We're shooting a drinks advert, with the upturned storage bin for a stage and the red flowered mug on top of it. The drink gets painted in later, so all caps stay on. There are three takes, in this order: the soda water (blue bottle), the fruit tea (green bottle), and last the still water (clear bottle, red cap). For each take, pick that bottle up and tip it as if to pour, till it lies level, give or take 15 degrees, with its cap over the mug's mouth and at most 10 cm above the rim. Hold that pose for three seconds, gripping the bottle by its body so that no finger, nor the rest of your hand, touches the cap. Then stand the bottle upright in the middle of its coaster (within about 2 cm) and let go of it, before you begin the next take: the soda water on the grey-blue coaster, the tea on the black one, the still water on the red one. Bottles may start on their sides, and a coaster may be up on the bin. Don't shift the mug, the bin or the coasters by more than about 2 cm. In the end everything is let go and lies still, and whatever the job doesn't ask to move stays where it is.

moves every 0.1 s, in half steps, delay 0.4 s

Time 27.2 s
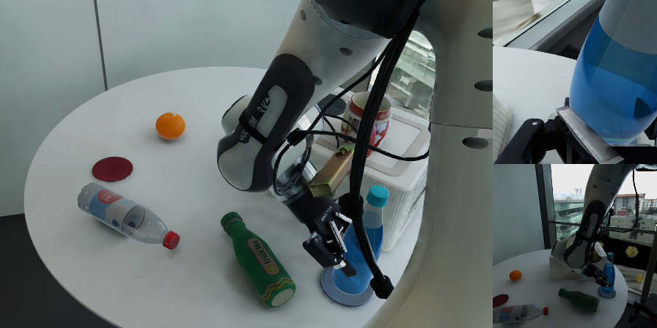C539 R564660384569560459449501414065e541523344

R493500494
R494498496
R496498495
R498498494
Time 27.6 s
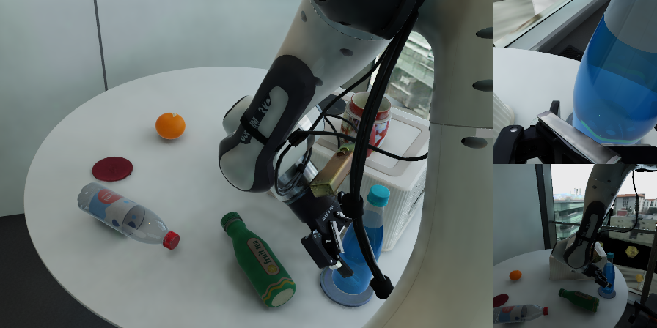C539 R565660385569560460449501414088e541523345

R498498494
R498498494
R498498494
R476478509
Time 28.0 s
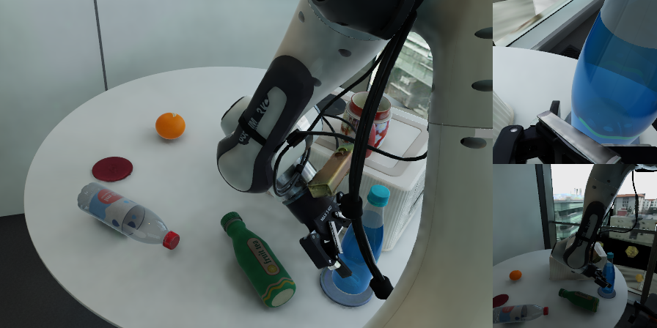C539 R564660385570560460449501414088e540523345

R451456523
R423428538501504502500
R402404546501510504500
R393420539506522510500
R393442528511530517500
R427468515508528514500
R433488509508532514500
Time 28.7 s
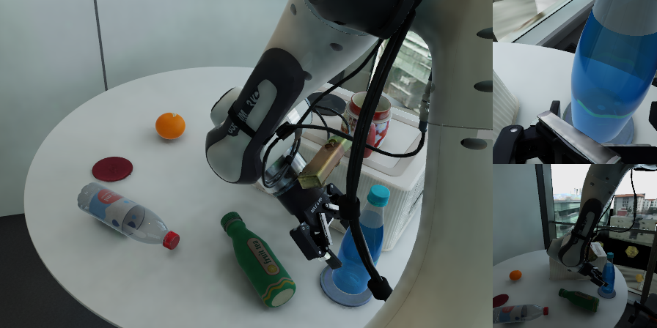C539 R558656388570560461449503414088e539522344

R427500505510536515500
R435504504508530514500
R424512510511532517500
R421518513514534518500
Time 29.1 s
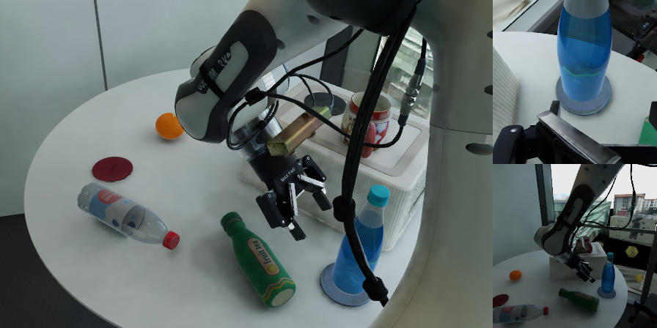C539 R543649393561568458440504420088e537521341

R429520515511530517500
R435522514511528517500
R441522514510526515500
R447522514509524513500
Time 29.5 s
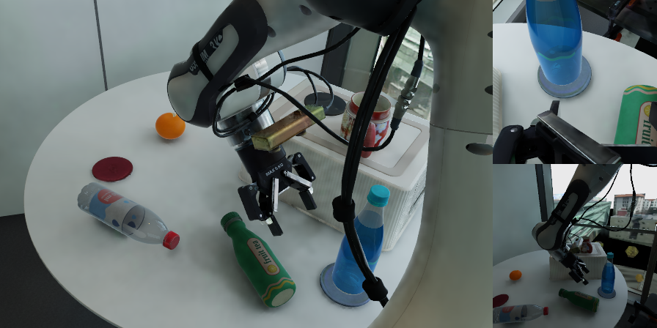C539 R534649393550573454429505430088e537521341

R454520514507520512500
R466516511504516511500
R469514510504514511500
R472514511504514511500
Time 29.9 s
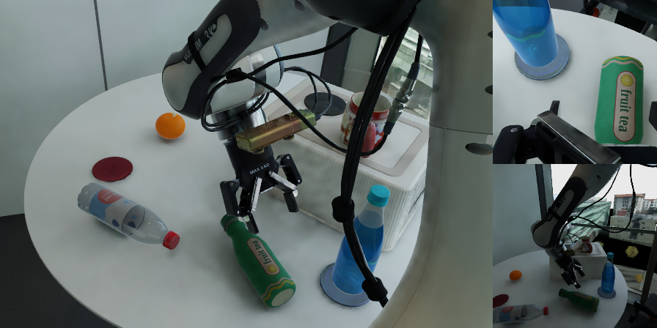C539 R525651394539579453420504440088e537521341

R472514511504514511500
R473514508504512509500
R475512507504512509500
R477512507502512510500
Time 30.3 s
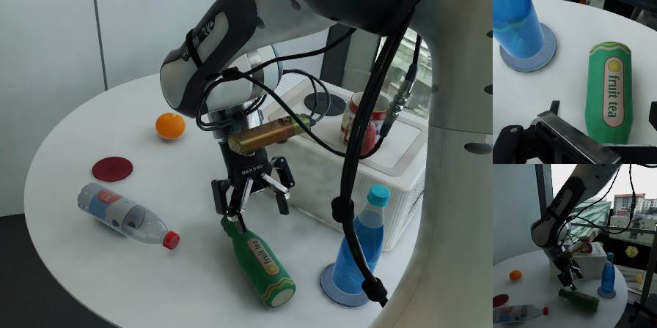C539 R521653395534582454417504445088e537521341

R481510505501510508500
R487508505501508508500
R489508504500506506500
R491508504500504506500
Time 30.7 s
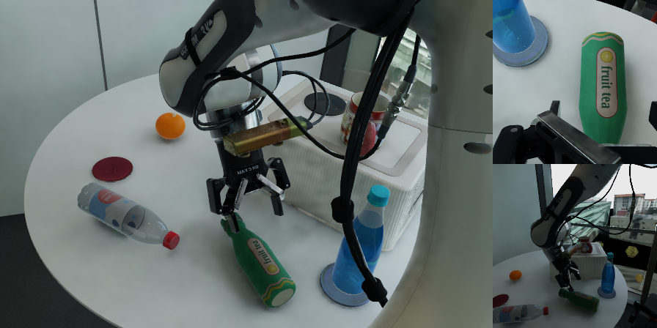C539 R518654395531583454414503448088e537521342

R491506504500504506500
R491506504500504506500
R495506504500504504500
R497504503
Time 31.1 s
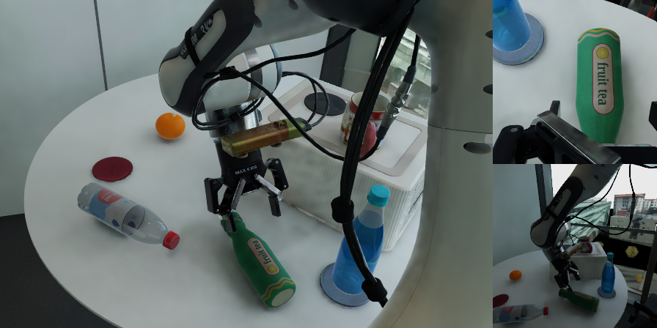C539 R517654396529584454414503450088e537521342

hold
hold
hold
hold
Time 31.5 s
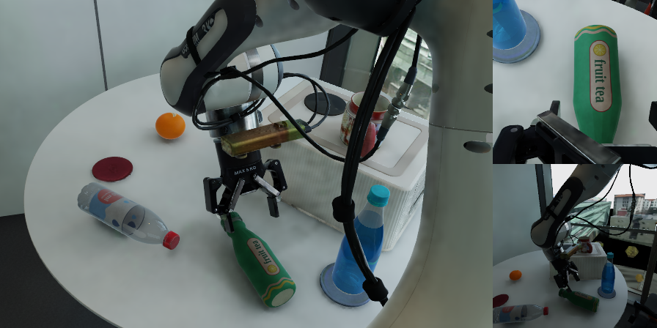C539 R516655396527585454413501451088e537521342

hold
hold
hold
hold
